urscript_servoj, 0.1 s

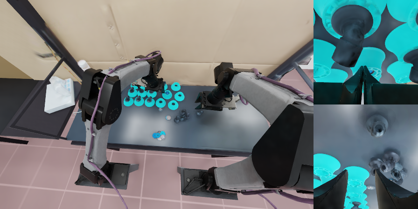R joints -3 102 71 -54 -3 90, 338 -204 75, 9 5 -99, -99 5 -9, 34. L joints -23 133 108 -54 6 -103, 439 -12 37, 12 -16 -98, 97 -17 15, 0. Camera 66 -19 587, 46 6 -89, 7 -100 -3
servoj([-0.0593, 1.7736, 1.2421, -0.9501, -0.0543, 1.5654]) # right
rq_move(154) # right
servoj([-0.3987, 2.3206, 1.8804, -0.9485, 0.1044, -1.7986]) # left
rq_move(255) # left

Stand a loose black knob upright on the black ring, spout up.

servoj([-0.1185, 1.7213, 1.1435, -0.9100, -0.0711, 1.4815]) # right
rq_move(153) # right
servoj([-0.3998, 2.3311, 1.8947, -0.9657, 0.0980, -1.7966]) # left
